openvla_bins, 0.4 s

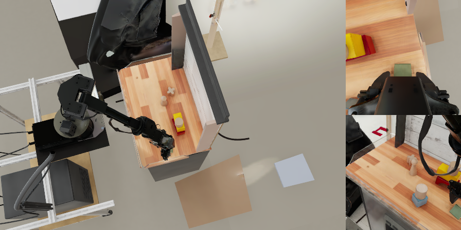R -21 113 1077, 19 30 94, 6 95 -31, 42. Camera 1095, 0 -31 -95

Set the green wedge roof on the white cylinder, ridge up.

128 132 138 129 127 128 75
